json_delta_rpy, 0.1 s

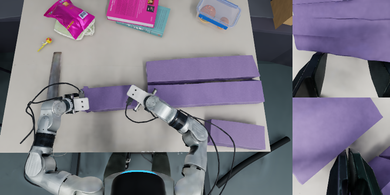R 352 9 44, 39 40 -83, 84 -52 15, 0. L 324 269 36, 36 -24 -90, -93 -11 -34, 46. Camera 151 7 854, 24 -4 -97, 2 -100 4

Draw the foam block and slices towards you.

{"left": {"position": {"x": 0.3, "y": 2.3, "z": -1.2}, "rotation": {"roll": 0.9, "pitch": 0.2, "yaw": 0.3}, "grip": 0.57}}
